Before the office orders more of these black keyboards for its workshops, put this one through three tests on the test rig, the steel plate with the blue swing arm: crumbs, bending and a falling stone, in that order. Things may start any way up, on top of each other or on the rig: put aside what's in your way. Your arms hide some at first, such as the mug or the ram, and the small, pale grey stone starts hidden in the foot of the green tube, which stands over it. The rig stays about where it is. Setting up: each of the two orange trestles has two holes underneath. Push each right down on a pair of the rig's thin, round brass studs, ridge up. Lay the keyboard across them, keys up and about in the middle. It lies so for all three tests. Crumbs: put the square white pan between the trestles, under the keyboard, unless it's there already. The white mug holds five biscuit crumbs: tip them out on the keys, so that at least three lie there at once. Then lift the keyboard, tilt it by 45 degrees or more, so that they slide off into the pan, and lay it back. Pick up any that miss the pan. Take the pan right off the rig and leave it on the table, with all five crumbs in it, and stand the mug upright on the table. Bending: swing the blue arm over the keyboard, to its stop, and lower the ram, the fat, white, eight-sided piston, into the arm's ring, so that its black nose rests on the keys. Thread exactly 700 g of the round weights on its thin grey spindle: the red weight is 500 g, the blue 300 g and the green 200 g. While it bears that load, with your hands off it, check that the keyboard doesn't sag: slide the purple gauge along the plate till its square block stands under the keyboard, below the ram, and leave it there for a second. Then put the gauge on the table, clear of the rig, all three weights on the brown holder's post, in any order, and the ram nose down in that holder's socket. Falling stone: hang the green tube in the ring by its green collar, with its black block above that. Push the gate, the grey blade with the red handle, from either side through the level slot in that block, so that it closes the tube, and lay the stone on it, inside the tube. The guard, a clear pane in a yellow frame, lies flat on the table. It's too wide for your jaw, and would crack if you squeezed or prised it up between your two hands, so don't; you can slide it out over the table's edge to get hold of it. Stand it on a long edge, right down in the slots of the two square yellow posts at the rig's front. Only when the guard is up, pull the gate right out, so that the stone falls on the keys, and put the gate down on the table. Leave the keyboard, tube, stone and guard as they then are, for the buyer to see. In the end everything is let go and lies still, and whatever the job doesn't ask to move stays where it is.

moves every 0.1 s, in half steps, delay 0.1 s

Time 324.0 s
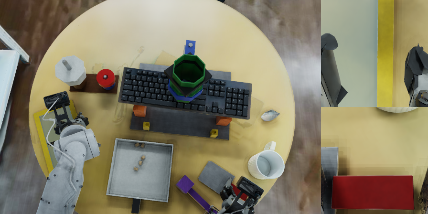C572 R571726255544560566583500444084e548660139 L424716309462576553590517540052e428672200

hold
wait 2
R498462498500496500500
R495426494500490500500
R496432496498478498500
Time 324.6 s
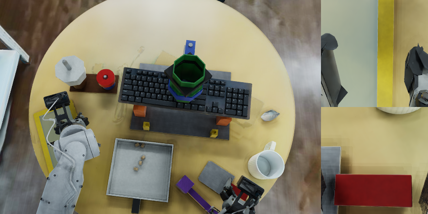C572 R571722254543561567584500446085e550659138 L424716309462576553590517540052e428672200

R496460496496466498500
R500480496496462498494
R504486496496464496494
R504492496494464497493
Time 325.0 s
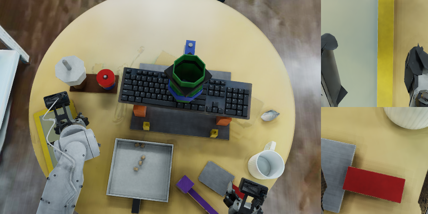C572 R569715254524563574595498470081e563654132 L424716309462576553590517540052e428672200

R504494496494462497500
R506492497496462496495
R506492497496464496500
R504492498494464497495
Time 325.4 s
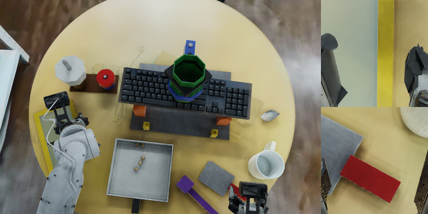C572 R568714253506566575600497494075e575651131 L424716309462576553590517540052e428672200

R504494498494462497500
R504492498496462496495
R506494497496464496500
R504496498496464496495
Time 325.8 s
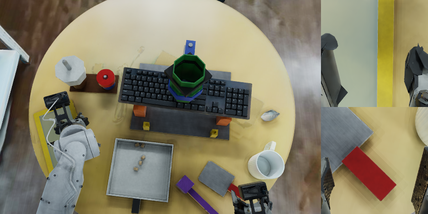C572 R567713252487569571598496522070e588647133 L424716309462576553590517540052e428672200

R506496497494462497500
R506496497494462497495
R506494501496464496500
R504496500496464498495
